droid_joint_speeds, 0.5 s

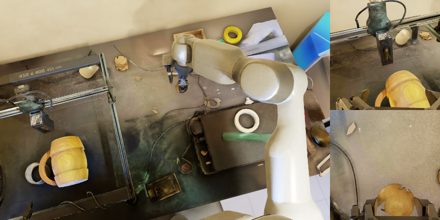R joints 46 75 -124 64 77 -29 -46, 591 -182 87, -1 0 -100, 97 -26 -1, 57. L joints 133 -48 -113 -123 -51 35 49, 301 451 322, 76 -30 -58, -38 -92 -3, 89. Camera 173 29 1163, 29 -10 -95, -31 -95 0

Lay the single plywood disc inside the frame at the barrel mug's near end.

[-0.01, 0.02, 0.03, -0.02, -0.07, 0.04, -0.03, 0.43, 0.00, 0.00, 0.00, 0.00, 0.00, 0.00, 0.00, 0.00]
